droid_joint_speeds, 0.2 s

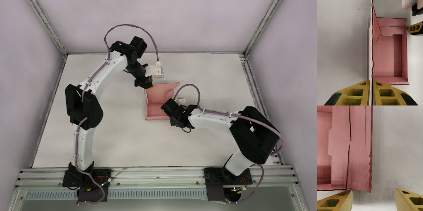R joints 46 95 50 -28 24 37, 275 -117 35, 48 -8 -87, 5 -99 12, 44. L joints -27 124 122 -75 26 57, 380 26 169, -3 -48 -88, -100 -2 5, 1. Camera -112 -3 852, 49 -1 -87, -1 -100 0

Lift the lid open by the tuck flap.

[0.01, -0.02, 0.07, 0.07, 0.02, 0.03, 0.53, 0.00, 0.00, 0.00, 0.00, 0.00, 0.00, 1.00]
